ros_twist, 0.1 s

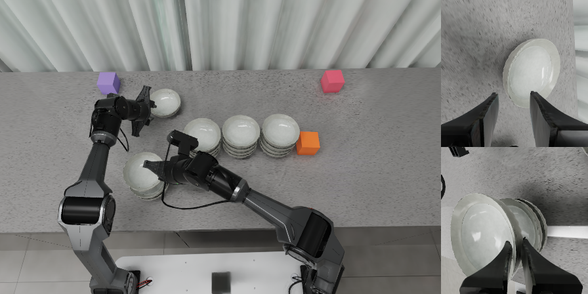R 278 154 128, 29 51 -81, -9 -83 -55, 10. L 509 217 96, 53 -20 -82, 76 -32 57, 32. Camera 0 5 850, 44 -2 -90, -3 -100 0

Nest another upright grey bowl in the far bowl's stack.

right_twist: {linear: {x: 0.000, y: 0.000, z: 0.000}, angular: {x: 0.00, y: 0.00, z: 0.00}}
right_gripper: {position: 0.000}
left_twist: {linear: {x: 0.003, y: -0.003, z: -0.021}, angular: {x: 0.00, y: 0.03, z: 0.00}}
left_gripper: {position: 0.032}
